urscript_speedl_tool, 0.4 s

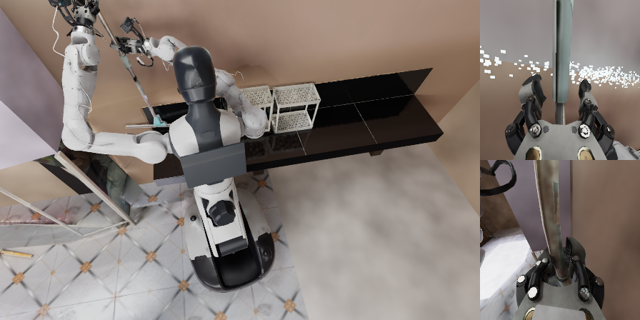R -589 698 1078, -99 -11 -2, -3 8 100, 18. L -598 482 1083, 5 -52 86, 98 -16 -15, 69. Camera 1480, -1 84 54, 100 1 0

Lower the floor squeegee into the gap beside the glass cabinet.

speedl(in_tool([0.000, 0.000, 0.000, 0.00, 0.00, 0.00]), a=5) # right
rq_move(255) # right
speedl(in_tool([0.001, -0.002, 0.032, 0.00, 0.00, 0.00]), a=5) # left
rq_move(196) # left
